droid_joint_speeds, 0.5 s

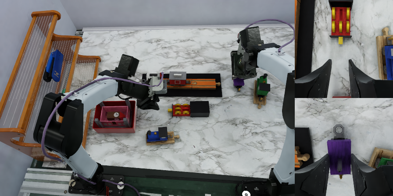R joints 10 113 83 -32 3 7, 443 -226 43, 45 4 -89, 4 -100 -2, 38. L joints -20 96 60 -30 46 58, 299 93 71, 3 -77 -63, -100 -5 1, 30. Camera -128 5 865, 49 14 -86, 8 -99 -12

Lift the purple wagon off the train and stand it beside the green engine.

[-0.01, -0.06, -0.12, 0.06, -0.08, 0.01, 1.00, 0.00, 0.00, 0.00, 0.00, 0.00, 0.00, 0.65]
